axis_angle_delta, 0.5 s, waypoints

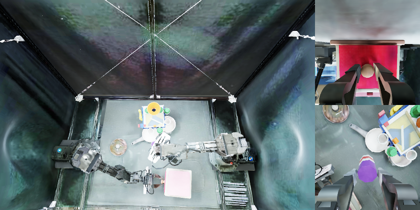R 16 -14 267, 29 18 -94, 84 -52 16, 35. L -165 -53 53, -7 -94 -32, 100 -7 0, 21. Camera -188 -37 1241, 41 1 -91, 1 -100 -1

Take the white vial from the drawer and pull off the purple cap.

right position: 0.0 0.0 0.0; rotation: 0.95 0.31 -0.04 0.1; gripper: 2.0
left position: 0.1 -0.8 0.0; rotation: -0.58 -0.80 0.15 0.2; gripper: 1.2
